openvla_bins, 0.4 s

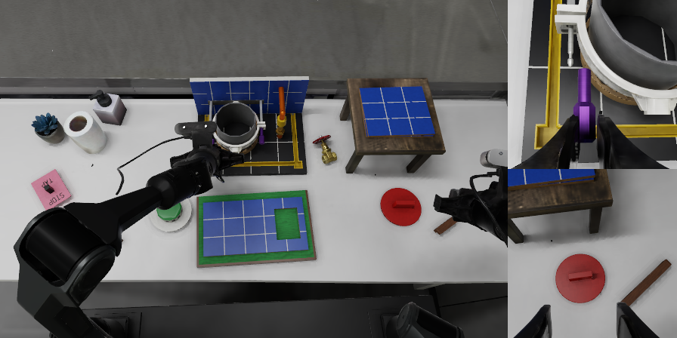R 359 47 602, 9 -20 98, 99 13 -6, 37. L -99 -37 852, 4 -21 98, 100 -3 -5, 12. Camera 849, 0 -42 -91

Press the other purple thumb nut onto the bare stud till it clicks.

128 128 128 128 128 128 98 129 128 128 128 130 129 0
